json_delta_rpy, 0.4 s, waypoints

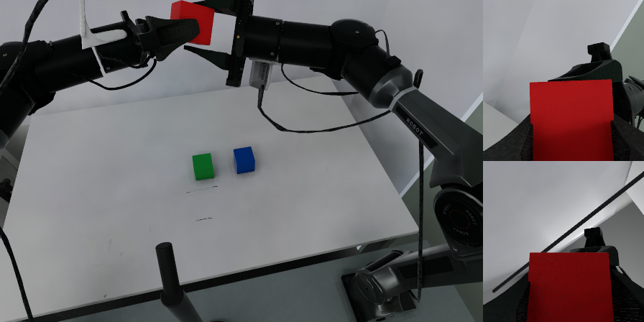R 324 -29 449, 41 91 3, -56 28 -78, 56. L 320 -12 450, 31 -95 -4, -83 -29 47, 47. Camera -107 -14 700, 58 -11 -81, -19 -98 -1

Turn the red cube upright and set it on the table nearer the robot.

{"right": {"position": {"x": -2.9, "y": 1.4, "z": 10.2}, "rotation": {"roll": 0.5, "pitch": -1.2, "yaw": 0.0}, "grip": 0.01}, "left": {"position": {"x": 0.6, "y": 0.5, "z": -0.2}, "rotation": {"roll": 0.1, "pitch": 0.1, "yaw": 0.1}, "grip": 0.91}}
